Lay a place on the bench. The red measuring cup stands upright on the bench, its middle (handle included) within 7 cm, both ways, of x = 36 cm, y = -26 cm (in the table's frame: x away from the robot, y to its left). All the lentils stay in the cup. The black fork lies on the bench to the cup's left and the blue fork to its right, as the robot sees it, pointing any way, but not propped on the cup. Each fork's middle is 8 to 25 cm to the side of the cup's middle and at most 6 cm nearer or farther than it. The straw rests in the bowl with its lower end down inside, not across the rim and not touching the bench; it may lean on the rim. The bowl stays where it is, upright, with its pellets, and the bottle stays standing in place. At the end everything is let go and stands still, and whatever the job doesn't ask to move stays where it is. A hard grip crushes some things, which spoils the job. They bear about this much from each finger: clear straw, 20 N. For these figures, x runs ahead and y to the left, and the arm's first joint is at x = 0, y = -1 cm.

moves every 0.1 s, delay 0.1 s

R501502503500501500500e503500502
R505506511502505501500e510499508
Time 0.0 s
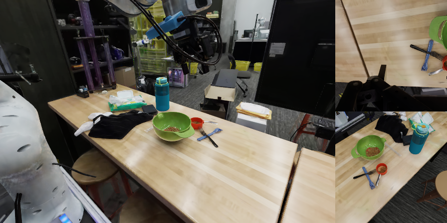C528 R523539383529595493442523578088e408469318

R510513524504511502500e521498518
R516522539506517504500e534499530
R522532554508523506500e548501542
R527543566509528508500e559505553
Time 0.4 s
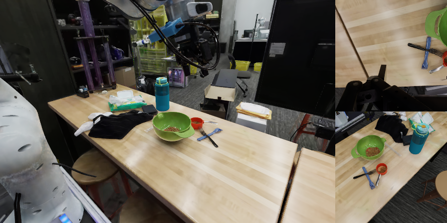C528 R525545390526596494453518586088e414469323

R529554575509531509500e567512561
R529563579509534510500e570519565
R527570580508536510500e570527566
R524574577507537511500e567534565
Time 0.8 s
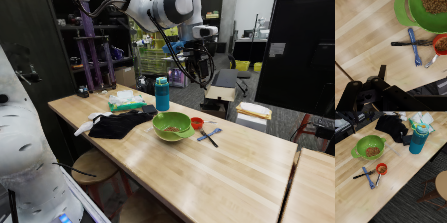C528 R531562411516599497482506598088e430472338

R519574572506536511500e561539561
R515570566505533510500e554541555
R511562556504529508500e544540546
R508550545503524507500e534535536
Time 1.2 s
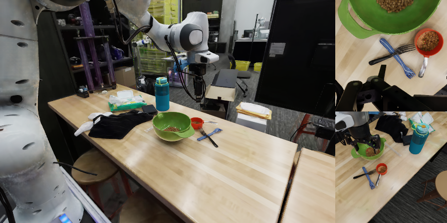C528 R534585429504600498515501599088e445481353

R506533532502517505500e523526525
R506515520502511503500e514516514
R505503512502506501500
R503496508502504501500
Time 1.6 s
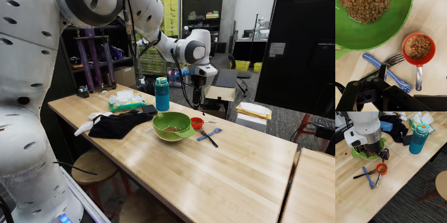C528 R535595436501600499528501596088e451488359

R501495505501503501500
R500497504
R499498503
R499499502
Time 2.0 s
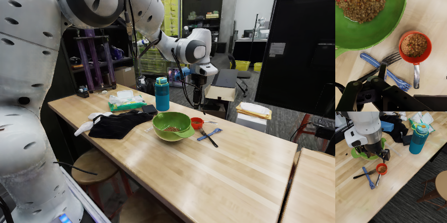C528 R536593437501600500530500596088e452488360

hold
hold
hold
hold
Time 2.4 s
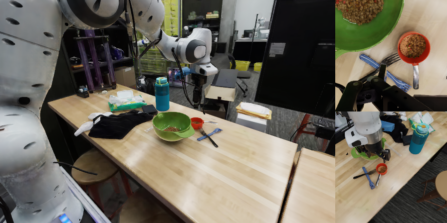C528 R536593437500600500530500595088e452488360

hold
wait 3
R500510502
R501521505
R502534508501502500500
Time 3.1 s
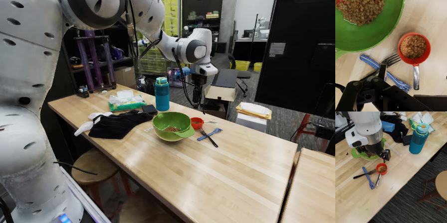C528 R535595437499600499530501595088e453490361

R504543511
R506548512501503498500
R507547512501502498500
R506535510
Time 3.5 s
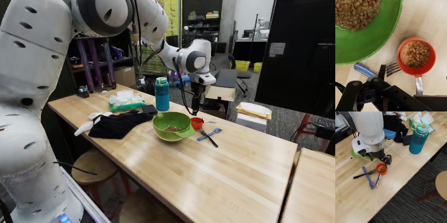C528 R535608439498600499533502594088e456494364

R506528508
R505522507502500497500
R505519506502500497500
R504518505
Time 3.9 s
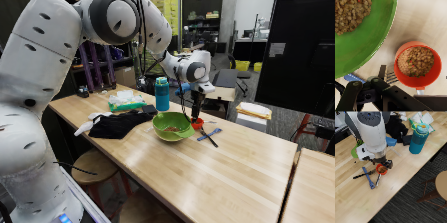C528 R536616440498600499533502594088e458498366

R503516504
R503514503
R503512503
R503510503
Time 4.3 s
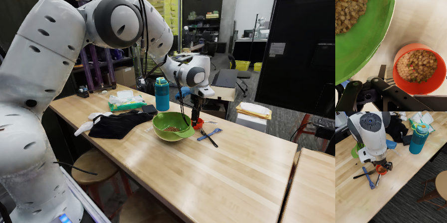C528 R536621440498600499533501594088e460500368

R503510503
R503509503
R503507503
R503504503
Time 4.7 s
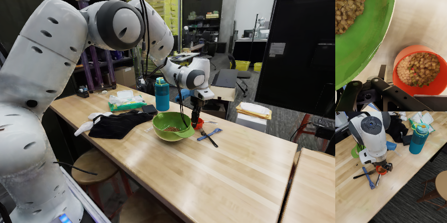C528 R536623440498600499533501594088e460501368

R503502503
R503501503
R502501502
hold
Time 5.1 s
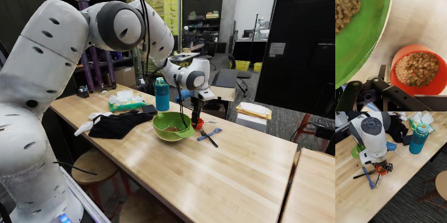C528 R537624441499600500533500594088e460501368

hold
R498501499
R498500498
R499500498
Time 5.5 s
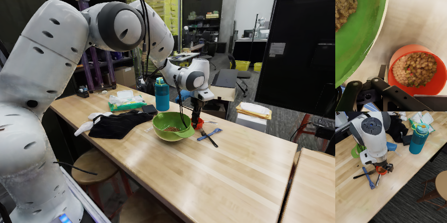C528 R536624442500600501533499594088e460502368

R500499497
R500499497
R500498498
R499498499
